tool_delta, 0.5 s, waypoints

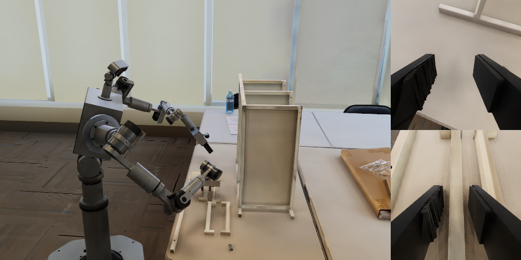R 55 975 1809, 5 74 67, 100 1 -8, 30. L 79 902 2146, 56 81 15, 25 0 -97, 45. Base. Head -20 45. Camera 996, 0 34 94, 100 0 0

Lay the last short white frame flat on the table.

R516496458500499500505 L500500500500500500501 B500500500 E500500
